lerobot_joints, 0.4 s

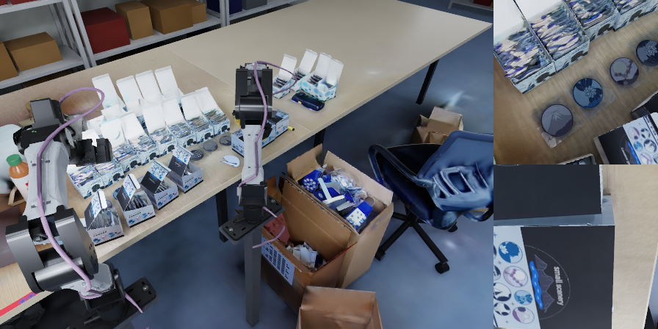R joints -43 95 75 -65 -6 46, 240 -430 110, 13 2 -99, -99 -2 -13, 94. L joints -18 65 70 -52 10 7, 285 108 262, 59 -37 -72, -50 -87 4, 93. Camera -511 230 836, 57 -49 -66, -65 -76 -1
{"right_j1.pos": -43.3, "right_j2.pos": 95.3, "right_j3.pos": 74.6, "right_j4.pos": -64.9, "right_j5.pos": -6.1, "right_j6.pos": 46.0, "right_grip.pos": 99, "left_j1.pos": -18.2, "left_j2.pos": 65.1, "left_j3.pos": 69.8, "left_j4.pos": -51.7, "left_j5.pos": 9.9, "left_j6.pos": 7.4, "left_grip.pos": 99}

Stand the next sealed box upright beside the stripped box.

{"right_j1.pos": -43.6, "right_j2.pos": 94.8, "right_j3.pos": 74.8, "right_j4.pos": -62.7, "right_j5.pos": -8.6, "right_j6.pos": 44.9, "right_grip.pos": 100, "left_j1.pos": -18.2, "left_j2.pos": 65.1, "left_j3.pos": 69.8, "left_j4.pos": -51.7, "left_j5.pos": 9.9, "left_j6.pos": 7.4, "left_grip.pos": 100}
